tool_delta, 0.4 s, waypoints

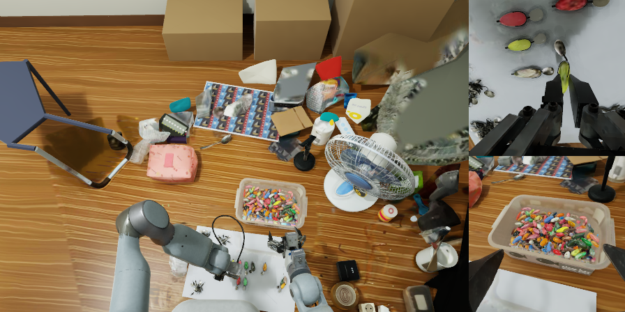R 159 1326 356, -15 56 82, 99 3 15, 101. L -83 1504 216, 2 100 0, -30 0 -95, 9. Camera 1560, -2 89 46, 100 2 0

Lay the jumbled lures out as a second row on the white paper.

L517506501499498580496
